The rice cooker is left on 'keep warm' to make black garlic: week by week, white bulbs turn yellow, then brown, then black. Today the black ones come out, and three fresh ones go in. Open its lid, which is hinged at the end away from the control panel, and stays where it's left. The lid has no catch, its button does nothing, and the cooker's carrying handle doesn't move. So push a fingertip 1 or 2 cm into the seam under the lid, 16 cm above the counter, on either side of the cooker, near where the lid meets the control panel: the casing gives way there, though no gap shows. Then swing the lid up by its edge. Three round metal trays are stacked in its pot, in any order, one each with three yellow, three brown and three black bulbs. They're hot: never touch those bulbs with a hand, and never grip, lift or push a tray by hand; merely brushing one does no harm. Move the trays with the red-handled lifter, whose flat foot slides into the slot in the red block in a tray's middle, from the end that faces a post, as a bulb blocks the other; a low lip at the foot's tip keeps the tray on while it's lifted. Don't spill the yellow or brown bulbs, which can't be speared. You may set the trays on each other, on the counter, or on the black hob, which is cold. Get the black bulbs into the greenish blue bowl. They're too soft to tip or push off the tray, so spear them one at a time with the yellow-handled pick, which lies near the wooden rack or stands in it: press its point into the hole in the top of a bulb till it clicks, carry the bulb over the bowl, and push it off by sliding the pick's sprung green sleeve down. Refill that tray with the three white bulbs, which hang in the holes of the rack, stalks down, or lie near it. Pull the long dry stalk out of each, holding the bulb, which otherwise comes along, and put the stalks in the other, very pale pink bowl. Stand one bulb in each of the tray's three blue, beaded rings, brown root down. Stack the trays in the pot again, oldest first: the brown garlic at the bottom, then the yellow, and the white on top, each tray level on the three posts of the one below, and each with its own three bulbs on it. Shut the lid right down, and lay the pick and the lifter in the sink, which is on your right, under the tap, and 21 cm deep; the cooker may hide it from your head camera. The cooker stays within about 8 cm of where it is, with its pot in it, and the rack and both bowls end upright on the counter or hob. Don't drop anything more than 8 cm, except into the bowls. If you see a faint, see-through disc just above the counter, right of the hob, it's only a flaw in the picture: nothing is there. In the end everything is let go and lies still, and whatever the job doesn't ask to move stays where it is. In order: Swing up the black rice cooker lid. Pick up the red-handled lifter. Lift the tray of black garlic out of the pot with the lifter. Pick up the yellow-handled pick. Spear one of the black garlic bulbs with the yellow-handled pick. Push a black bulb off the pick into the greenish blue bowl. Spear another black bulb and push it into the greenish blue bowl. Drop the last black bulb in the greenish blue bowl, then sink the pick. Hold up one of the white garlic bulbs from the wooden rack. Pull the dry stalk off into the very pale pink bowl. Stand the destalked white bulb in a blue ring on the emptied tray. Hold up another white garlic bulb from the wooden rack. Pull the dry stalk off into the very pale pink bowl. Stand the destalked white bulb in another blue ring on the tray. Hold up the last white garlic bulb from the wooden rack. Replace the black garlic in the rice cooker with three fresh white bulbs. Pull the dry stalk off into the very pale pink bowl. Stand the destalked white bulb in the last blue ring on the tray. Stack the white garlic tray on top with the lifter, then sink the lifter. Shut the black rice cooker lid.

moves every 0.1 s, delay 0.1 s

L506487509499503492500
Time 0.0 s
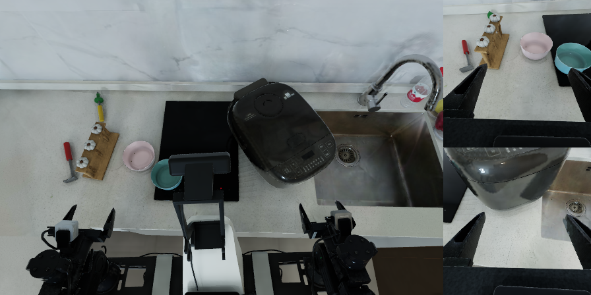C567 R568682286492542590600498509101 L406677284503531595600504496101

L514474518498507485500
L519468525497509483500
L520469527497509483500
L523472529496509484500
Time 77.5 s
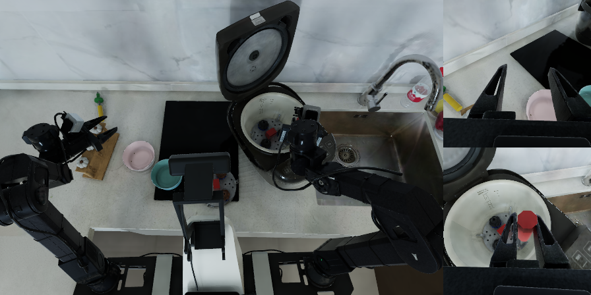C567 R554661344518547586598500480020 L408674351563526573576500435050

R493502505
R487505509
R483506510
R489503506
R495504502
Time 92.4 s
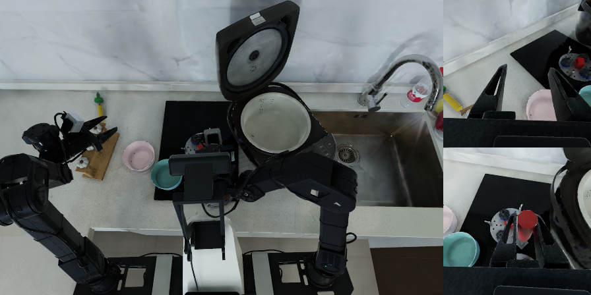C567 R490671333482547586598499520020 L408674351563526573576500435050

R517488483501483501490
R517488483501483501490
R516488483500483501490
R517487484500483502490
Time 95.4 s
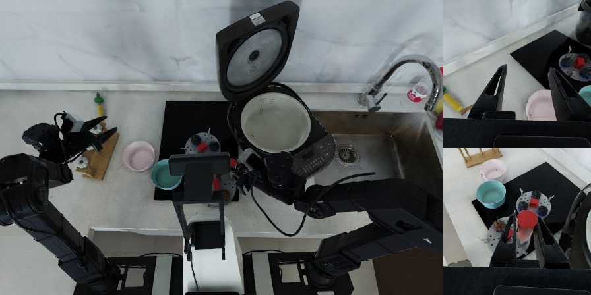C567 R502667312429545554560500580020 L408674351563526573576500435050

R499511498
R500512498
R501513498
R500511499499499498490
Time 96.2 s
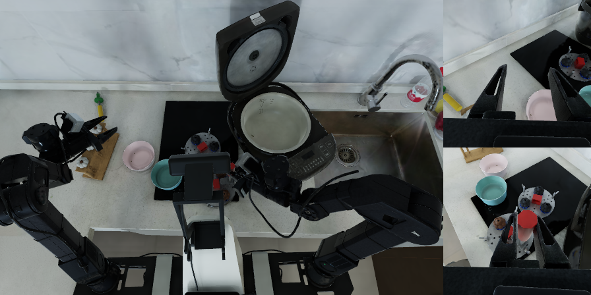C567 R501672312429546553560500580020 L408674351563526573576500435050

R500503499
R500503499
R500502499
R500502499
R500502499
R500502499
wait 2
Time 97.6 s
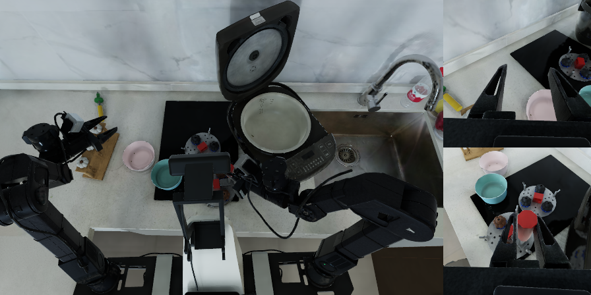C567 R501675311429547553560500580020 L408674351563526573576500435050

R494504499
R494503498
R495504498
R494503498
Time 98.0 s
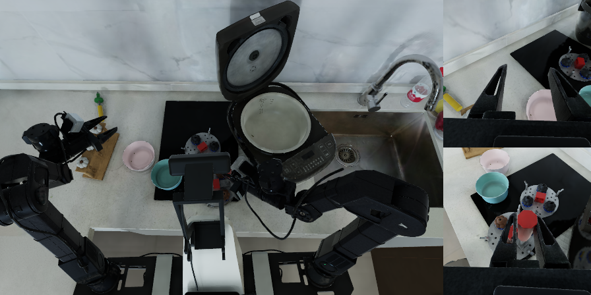C567 R499676311429547553559500580020 L408674351563526573576500435050

R495502499
R497502499
R499502499
R500502499
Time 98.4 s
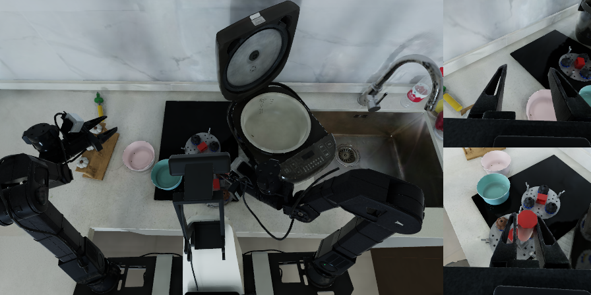C567 R498676311429546553559500581020 L408674351563526573576500435050

R500502499
R500502499
R500502499
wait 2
R499500499
R499498500499500501490
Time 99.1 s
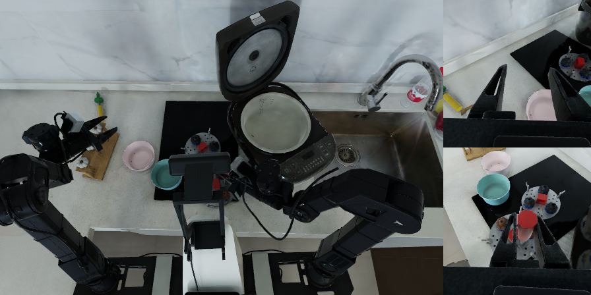C567 R497676311429546553560500580020 L408674351563526573576500435050

R495498500
R493499500
R491499499
R492499499
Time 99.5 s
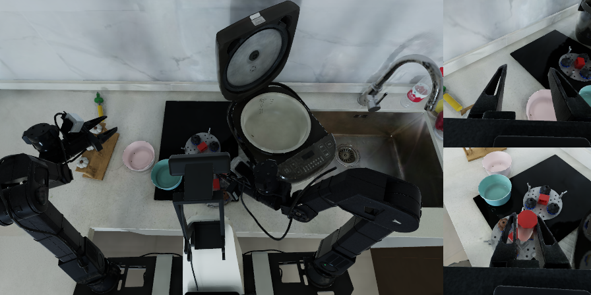C567 R496676310429546552560501580020 L408674351563526573576500435050

R492499499
R491499499
R493499499
R497499500
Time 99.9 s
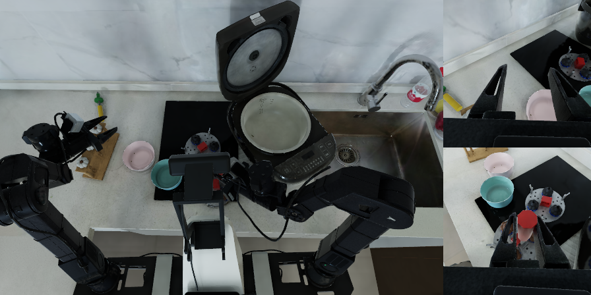C567 R493676310429546553560501580020 L408674351563526573576500435050

hold
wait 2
R499496501
R499492501
R500489500
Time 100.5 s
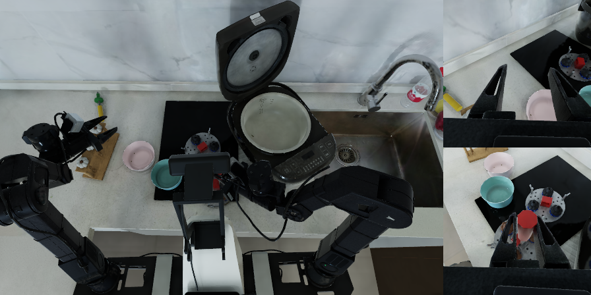C567 R493676310429547552560501580020 L408674351563526573576500435050

R500487500
R502469504501503502490
R505453507501505502490
R510438514503510504490
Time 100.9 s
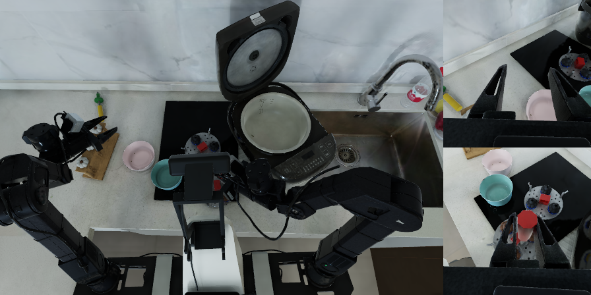C567 R494673310432551553561500579020 L408674351563526573576500435050

R514429522504515506490
R518431523503516505490
R520434523502517505490
R525442526503519505490
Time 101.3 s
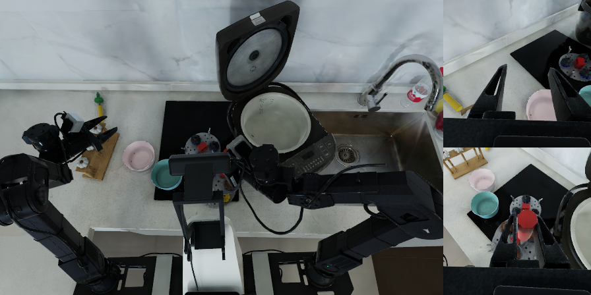C567 R500652317444551566575499566020 L408674351563526573576500435050

R530449527503520505490
R532464527502519504490
R531474527502518503490
R526483522502515503490
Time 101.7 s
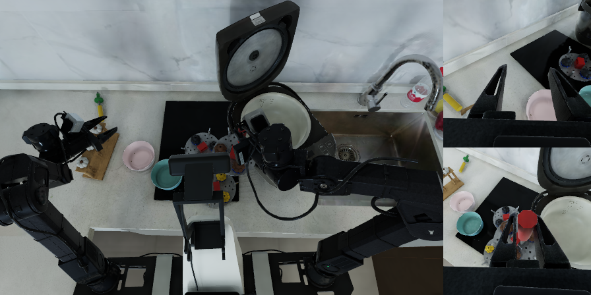C567 R510638327461549578589499545020 L408674351563526573576500435050

R527488521502514503490
R530491523501516502490
R528491520502515502490
R528490521502515502490
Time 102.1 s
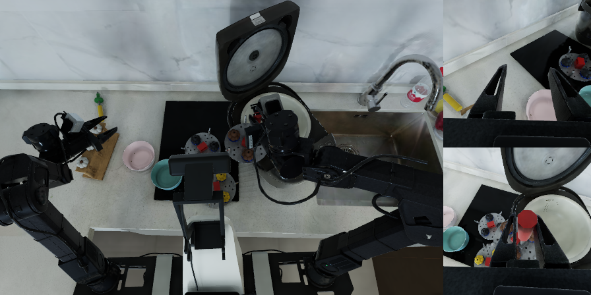C567 R520636335477549584596499526020 L408674351563526573576500435050

R530492523502516502490
R527492520502514502490
R528493519502515502490
R528493519502515502490
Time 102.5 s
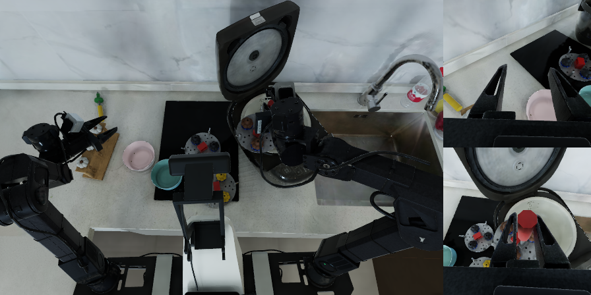C567 R529636343493549587600500508020 L408674351563526573576500435050

R528493519502515501490
R517493511502509501490
R514494509503507501490
R515494510503507502490
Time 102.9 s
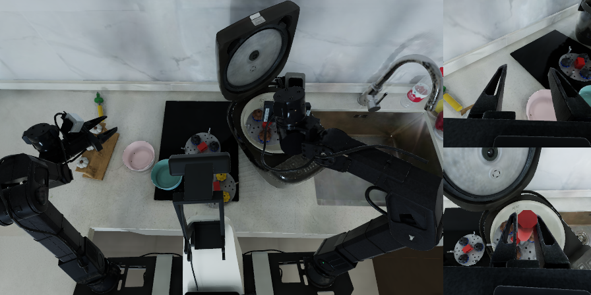C567 R536636348506549587600499494020 L408674351563526573576500435050

R516494510502508502490
R513494509502507501490
R511493507502505501490
R510493506503505501490
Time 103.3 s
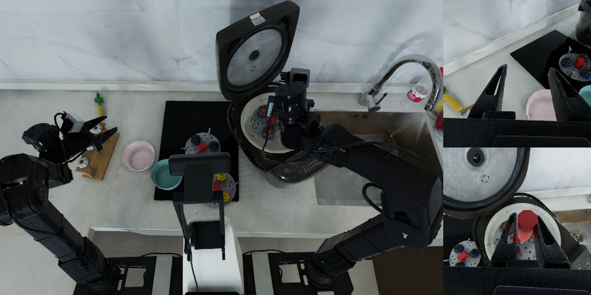C567 R540637352512549586599499486020 L408674351563526573576500435050

R510493506503505502490
R510493506503505502490
R510493506502505502490
R507492504502504502490
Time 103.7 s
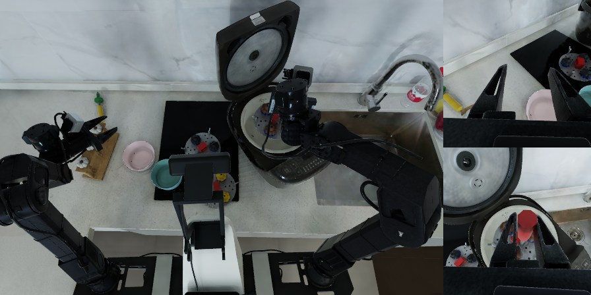C567 R543638353516549586598499482020 L408674351563526573576500435050

R505492502503502501490
R503492501503501501490
R504492501503501501490
R504492500503501501490
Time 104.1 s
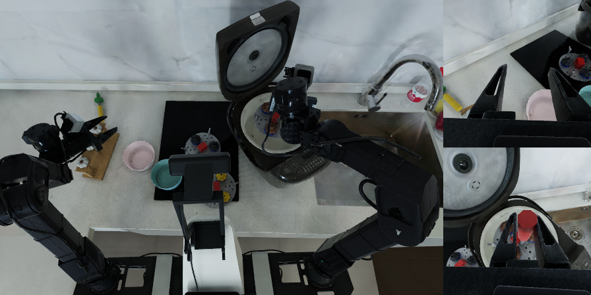C567 R543638354518549586598500480020 L408674351563526573576500435050

R504492500503501501490
R503493500
R502496500
R501498501
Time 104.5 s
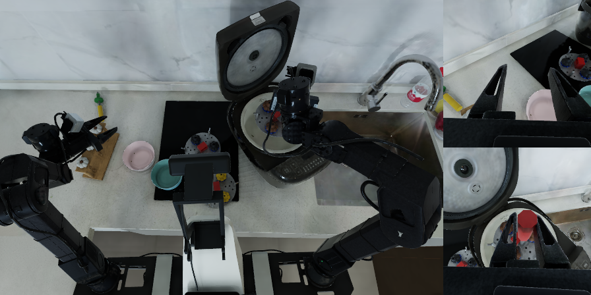C567 R544636354518547586598501480020 L408674351563526573576500435050

R501498500
hold
hold
hold
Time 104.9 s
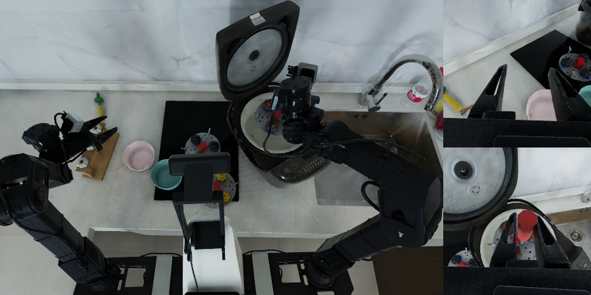C567 R544636354518546587598501479020 L408674351563526573576500435050

hold
R500515500
R499530499499499500490
R500526499
R500528498
R501531500
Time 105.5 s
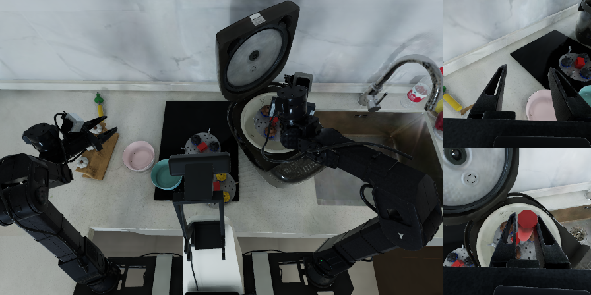C567 R544644354517547587598501480020 L408674351563526573576500435050

R501526499
R501530498498500498490
R500530500
R500527499
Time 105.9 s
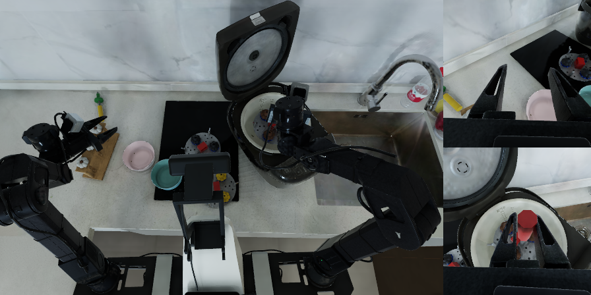C567 R545653354517546587598502479020 L408674351563526573576500435050

R500526498497500499490
R500522499
R500522500
R500521499
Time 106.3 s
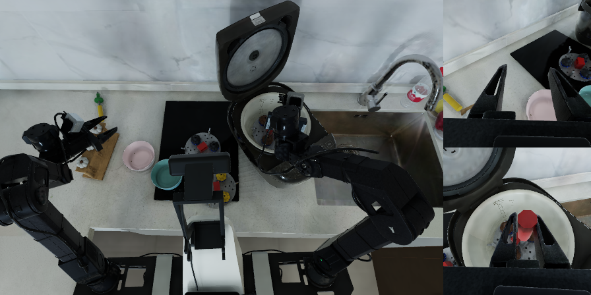C567 R545661354517547587598501480020 L408674351563526573576500435050

R500517500
R500514500
R500512500
R500511500
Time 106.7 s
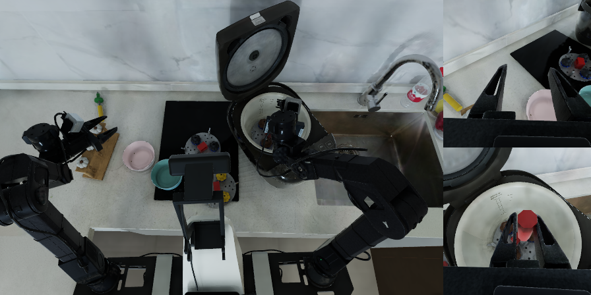C567 R545667353518547586598501479020 L408674351563526573576500435050

R500511500
R500511500
R500510500
R500509499
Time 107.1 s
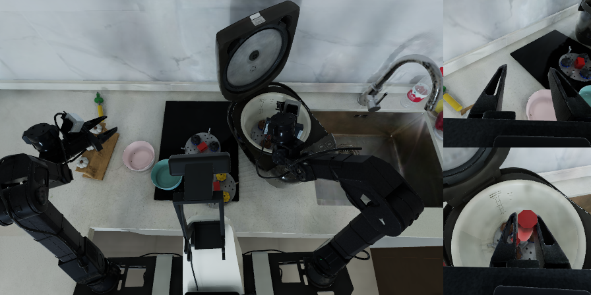C567 R545669354518546587598502479020 L408674351563526573576500435050

R500508499
R499507499
R500507499
R499507499
R499507498
R500505499
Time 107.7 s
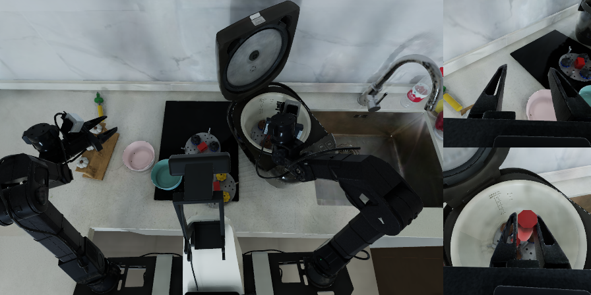C567 R545669354518546587598502479020 L408674351563526573576500435050

R500503499
hold
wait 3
R503500494
R505500487
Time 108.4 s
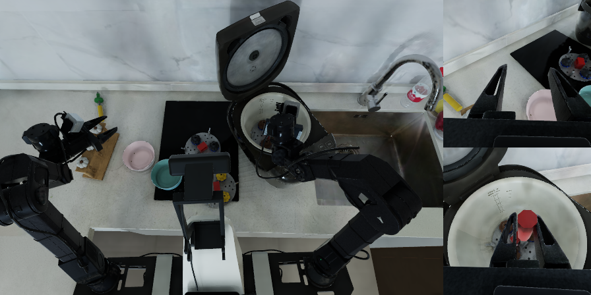C567 R545670353518547586598501479020 L408674351563526573576500435050

R507500483
R508499483
R505499488
R503498492
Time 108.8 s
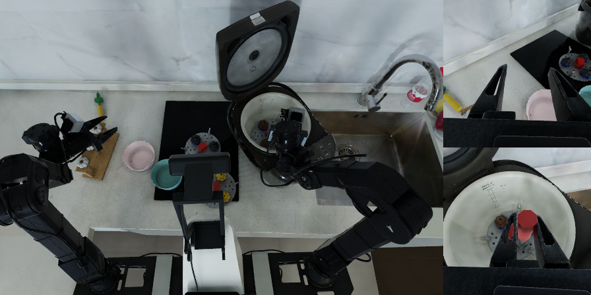C567 R548670348518547586598501479020 L408674351563526573576500435050

R500493496
R499487498
R497472500502499502490
R497460500503499502490
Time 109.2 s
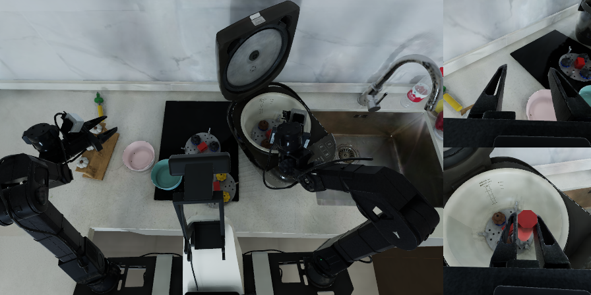C567 R549669346518549585598499480020 L408674351563526573576500435050

R486452495504491502490
R476454490505483503490
R471457487505480504490
R471460486505480504490
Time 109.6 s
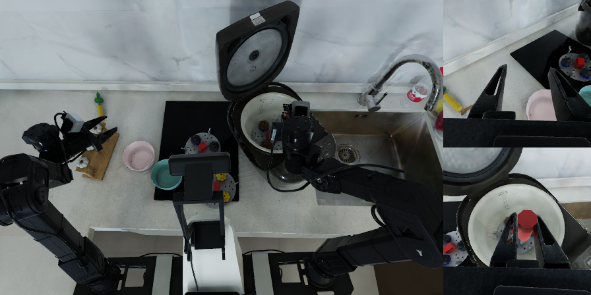C567 R543654344505546589600500494020 L408674351563526573576500435050

R470466484505480504490
R470470482505480505490
R469482479503480504490
R468490478502480504490
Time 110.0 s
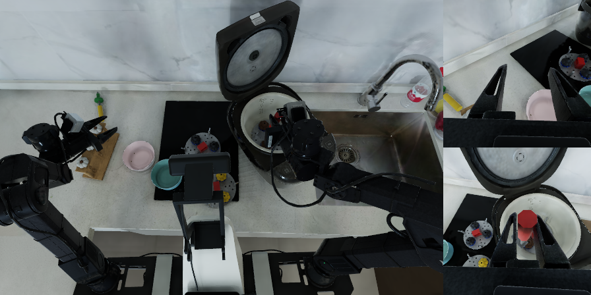C567 R532642337479541589598504522020 L408674351563526573576500435050

R470504478500480502490
R472513478499481501490
R482511484499488500490
R485515486500489499490
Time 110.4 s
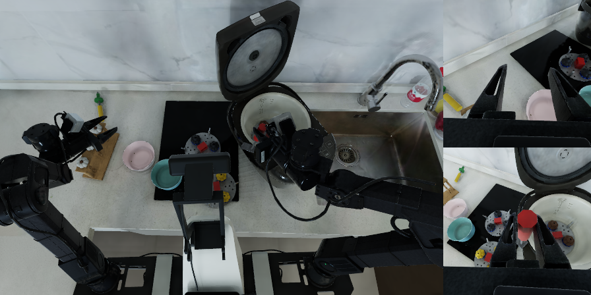C567 R521645329456541580589505546020 L408674351563526573576500435050

R482521485500486499490
R486522487499488498490
R488524488499489497490
R485525487500486497490
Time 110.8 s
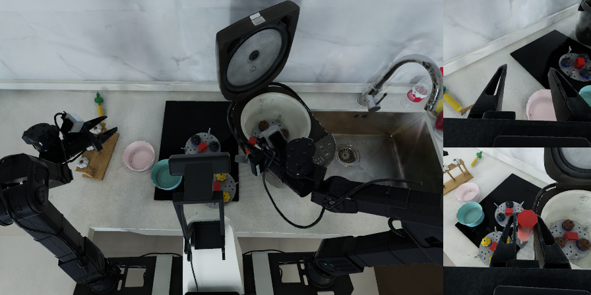C567 R515652323444542571579503561020 L408674351563526573576500435050

R488523488499488498490
R490525489499490498490
R489523489500489498490
R490522489499490498490
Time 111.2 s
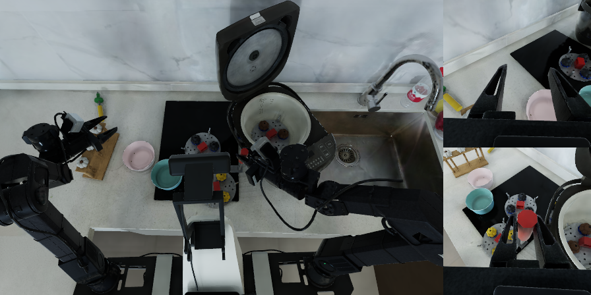C567 R510661318433544560567501574020 L408674351563526573576500435050

R493517492499493498490
R496514496500496499490
R498512498
R499512499
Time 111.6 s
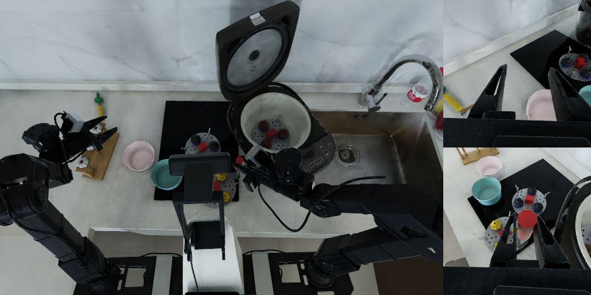C567 R507668315429546554561500580020 L408674351563526573576500435050

R499511498499499500490
R499508499
R499507500500499500490
R498507500
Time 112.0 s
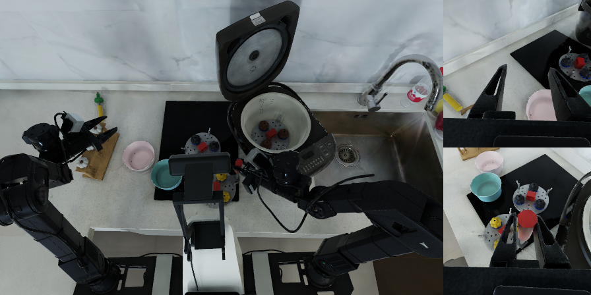C567 R507672314429547553560501580020 L408674351563526573576500435050

R499507499
R499505499
R499502499
hold
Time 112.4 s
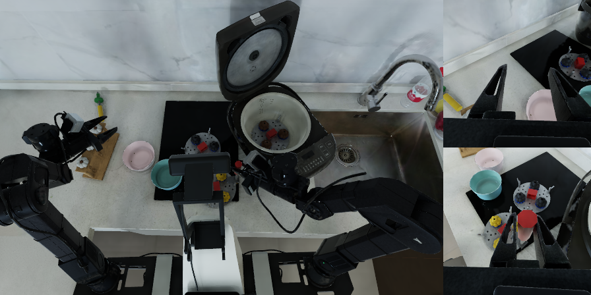C567 R507674314429547552559500580020 L408674351563526573576500435050

hold
hold
hold
hold
hold
